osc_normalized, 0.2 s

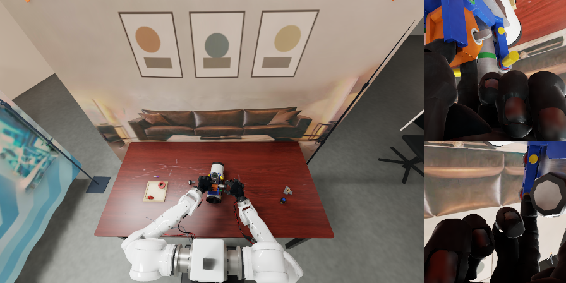R 449 -82 175, 38 73 -57, -86 5 -50, 33, tips -56 -131 168, -27 -170 163, -30 -151 102, -14 -149 95, -2 -130 70. L 441 7 195, 16 -52 -84, 97 -9 24, 14, tips -18 143 197, -6 156 185, -1 133 118, 2 131 100, 14 126 83. Camera -71 -30 1282, 63 4 -77, 4 -100 -2

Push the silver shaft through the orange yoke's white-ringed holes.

[0.001, 0.023, 0.004, 0.000, 0.000, 0.000, 0.48, 0.000, 0.000, 0.000, 0.004, 0.006, -0.003, 0.000, 0.000, 0.000, 0.000, 0.000, 0.000, 0.000, 0.000, 0.000, 0.000, 0.000, 0.000, 0.000, 0.000, 0.000, 0.84, 0.000, 0.000, 0.000, 0.000, 0.000, 0.000, 0.000, 0.000, 0.000, 0.000, 0.000, 0.000, 0.000, 0.000, 0.000]
